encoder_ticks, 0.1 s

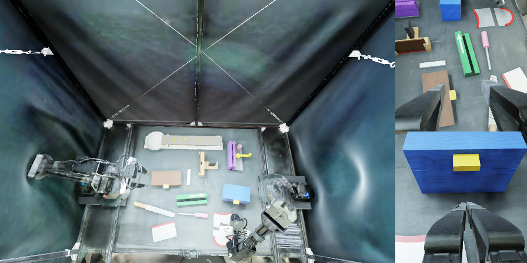R joints 47 32 14 -30 101 157, -120 -217 64, 89 -13 -44, -14 -99 1, 0. L joints -4 -52 40 1 50 -1, -11 214 313, -5 -78 -62, -100 6 0, 40. Camera -218 -1 1239, 44 -1 -90, 2 -100 2
2582,2409,2204,1701,3199,3832,0,2005,1458,2499,2056,2619,2039,40

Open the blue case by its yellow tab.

2584,2398,2212,1698,3206,3836,0,2003,1477,2506,2058,2618,2045,40
